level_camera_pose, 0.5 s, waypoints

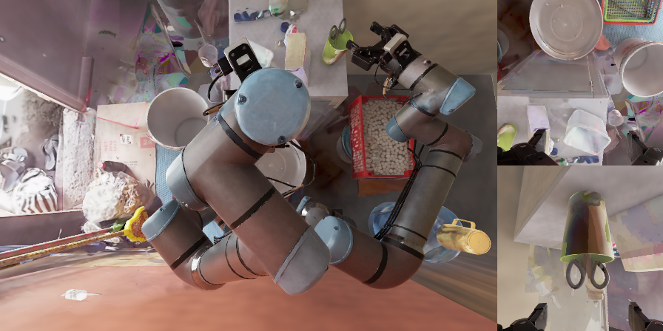R 319 600 469, -57 26 78, -80 0 -59, 87. L 24 492 231, 0 89 46, -100 -1 1, 88. Camera 1396, 0 99 14, 100 0 0
R580650367443526578420500441087 L506623308500589546400499501088

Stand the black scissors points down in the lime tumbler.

R581648365443526578420500441087
